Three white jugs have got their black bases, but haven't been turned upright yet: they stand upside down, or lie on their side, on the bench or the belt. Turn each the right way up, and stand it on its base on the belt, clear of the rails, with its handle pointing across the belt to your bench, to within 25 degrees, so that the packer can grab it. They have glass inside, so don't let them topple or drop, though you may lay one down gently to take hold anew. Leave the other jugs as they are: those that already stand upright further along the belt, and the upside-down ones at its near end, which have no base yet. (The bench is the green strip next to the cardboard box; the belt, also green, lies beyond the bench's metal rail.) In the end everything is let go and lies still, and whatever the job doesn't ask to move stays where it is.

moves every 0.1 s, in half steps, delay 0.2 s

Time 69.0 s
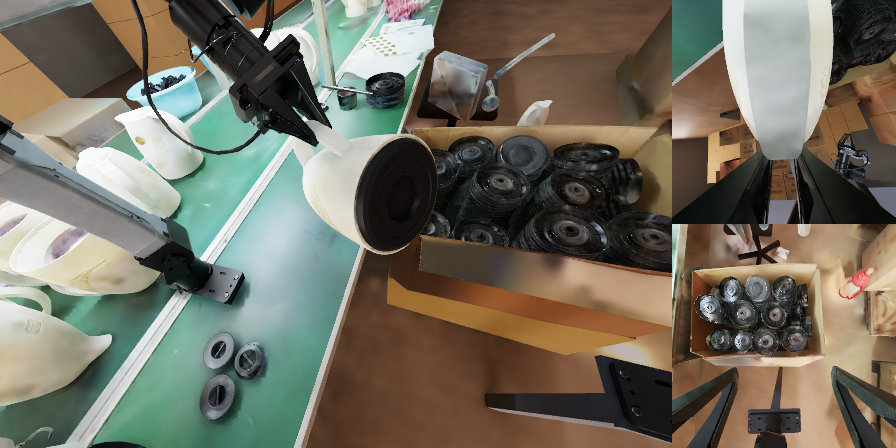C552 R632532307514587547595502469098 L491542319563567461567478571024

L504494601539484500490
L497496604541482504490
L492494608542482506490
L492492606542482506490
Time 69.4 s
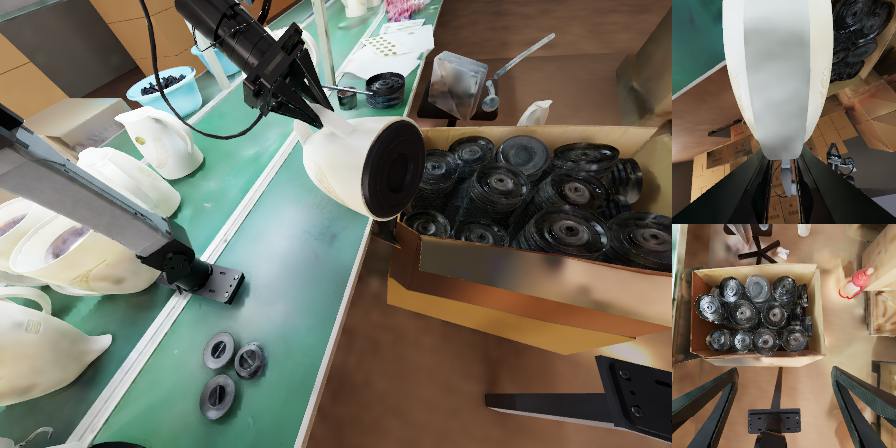C552 R632532307514587547595502469098 L491543330563573476562470572024

L484492609543482508490
L478492614542480512490
L477490613542480512490
L467492615544480516490
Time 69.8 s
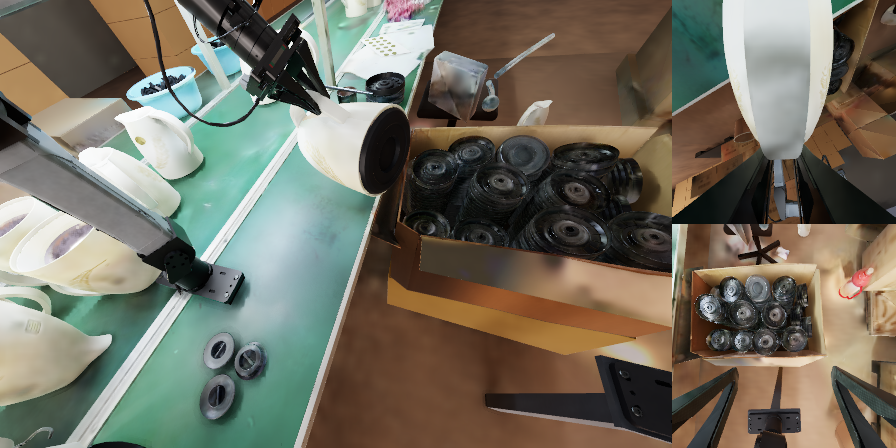C552 R632532307514587547595502469098 L489544343561579492558463572024

L460492613543480518490
L459490612541480519490
L451490613542478521490
L442490612542478526490
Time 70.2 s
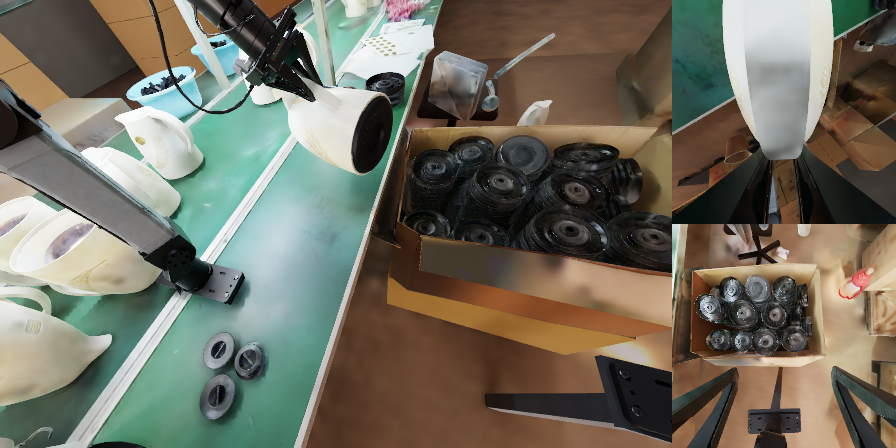C552 R632532307514587547595502469098 L485544356556583508555456571024

L440490609540478526490
L435488611541478528490
L428488610540476531490
L426486606539476533490
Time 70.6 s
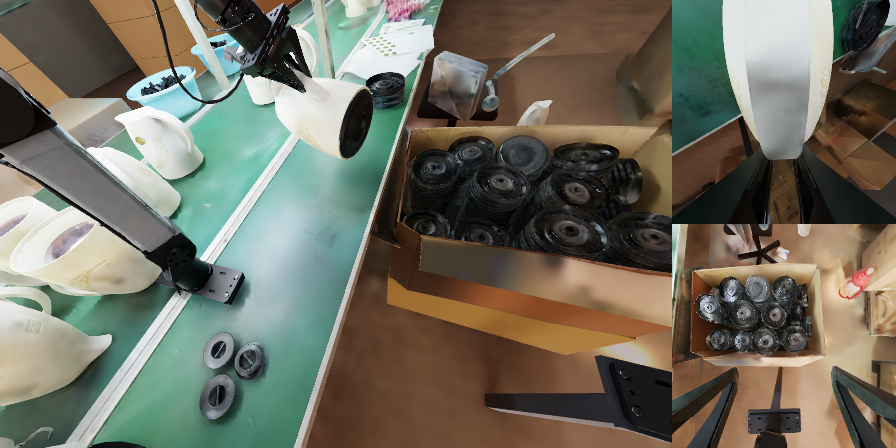C552 R632532307514587547595502469098 L479545368547586521553453571024

L419484605537476536490
L413484606536476539490
L411484602536476539490
L406482600535476541490
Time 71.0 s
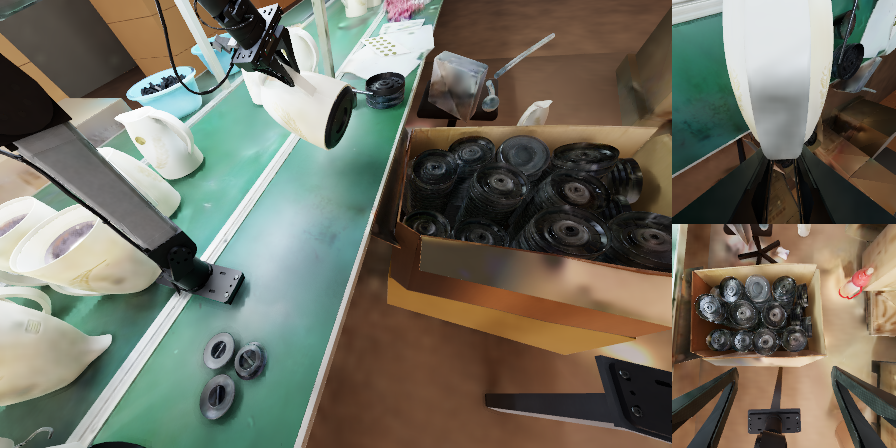C552 R632532307514587547595502469098 L471546378535588532553453571024

L401480598534474544490
L401478593533476545490
L394478592532474547490
L389476590530474550490
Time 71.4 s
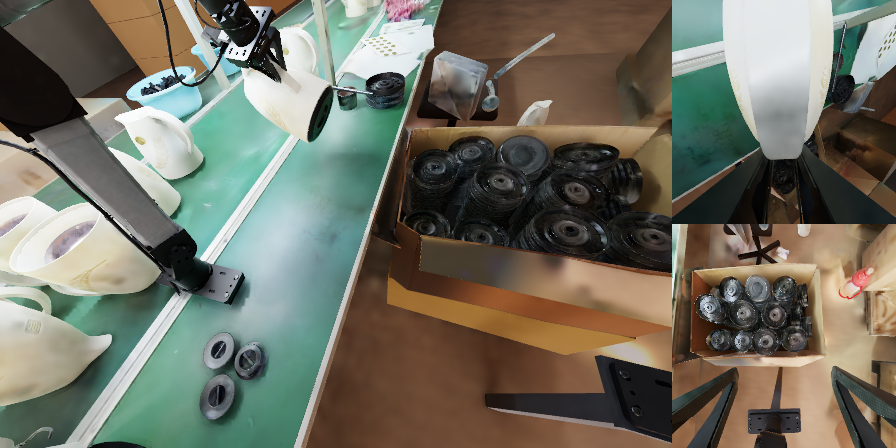C552 R632532307514587547595502469098 L462547389521589541554455571024

L391476586529474551490
L384474585528474553490
L379472583527474556490
L382470575526474554490
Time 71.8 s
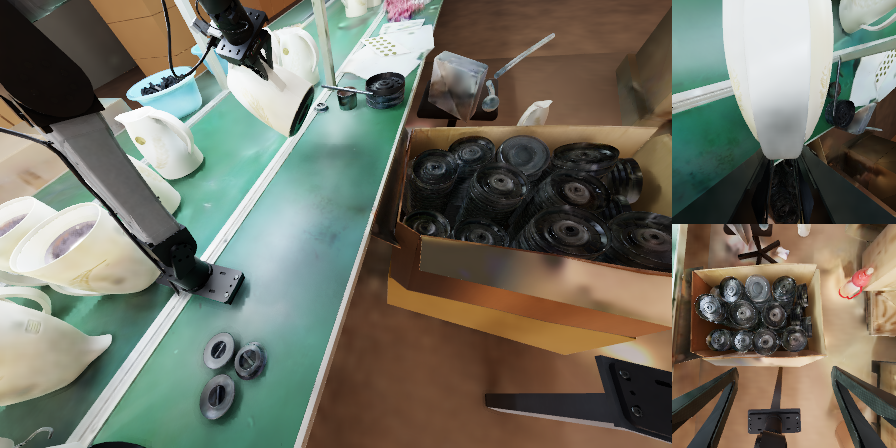C552 R632532307514587547595502469098 L453548398505589546555460573024

L374468572523472558490
L372466571520472561490
L376464567521474558490
L371466565518472562490
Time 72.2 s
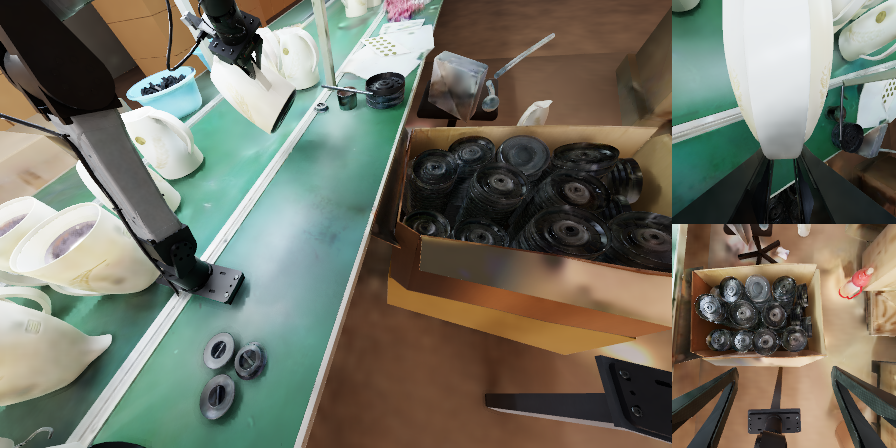C552 R632532307514587547595502469098 L442549406488587547556467576024

L365464561515472565490
L373462555516474563490
L372468551513474564490
L376468545510474563490
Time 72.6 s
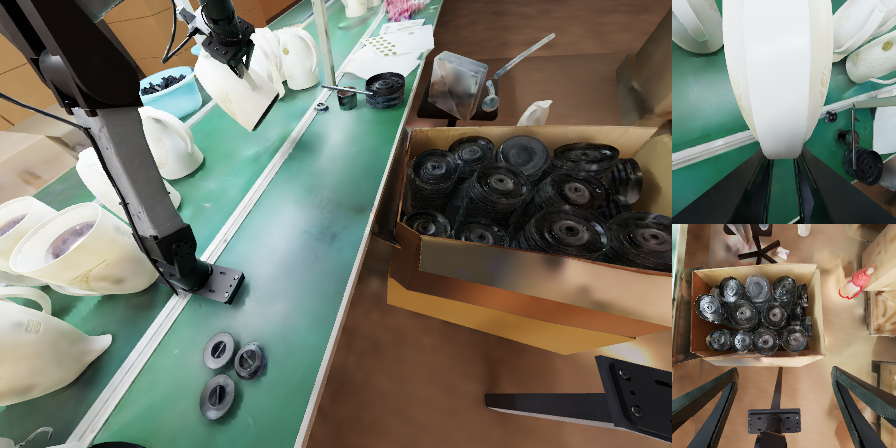C552 R632532307514587547595502469098 L431551413472584546556476579024

L381468543509476561490
L394466533511478556490
L406468525510480552490
L416468523511482550490
